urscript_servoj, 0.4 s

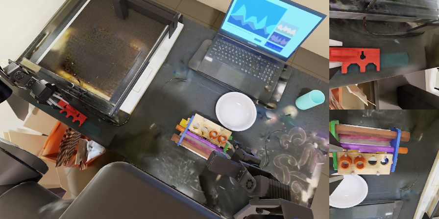R joints -11 -61 48 -152 24 61 49, 318 -137 224, 40 36 -85, 90 4 44, 37. L joints 15 54 10 -46 -13 -58 -78, 181 530 62, -4 -49 -87, -100 9 0, 25. Camera 166 16 899, 24 13 -96, 49 -87 0
servoj([-0.1860, -1.0731, 0.8432, -2.6522, 0.4198, 1.0651, 0.8485]) # right
rq_move(167) # right
servoj([0.2558, 0.9346, 0.1712, -0.7948, -0.2184, -1.0091, -1.3661]) # left
rq_move(195) # left

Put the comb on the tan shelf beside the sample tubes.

servoj([0.1902, -1.1823, 0.8882, -2.6590, 0.5806, 0.8534, 0.3167]) # right
rq_move(169) # right
rq_move(196) # left
